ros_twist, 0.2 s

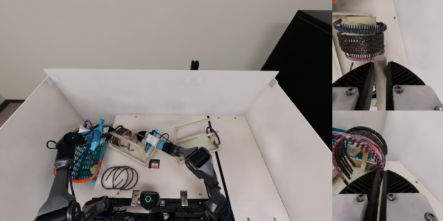R 385 135 125, 47 87 -13, 85 -42 31, 4. L 334 274 242, 63 -31 -72, 64 -31 70, 17. Camera -61 -38 923, 64 0 -77, 1 -100 1

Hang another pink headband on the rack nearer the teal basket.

right_twist: {linear: {x: 0.029, y: 0.068, z: -0.010}, angular: {x: -0.01, y: 0.01, z: -0.03}}
right_gripper: {position: 0.000}
left_twist: {linear: {x: 0.000, y: 0.000, z: 0.000}, angular: {x: 0.00, y: 0.00, z: 0.00}}
left_gripper: {position: 0.000}
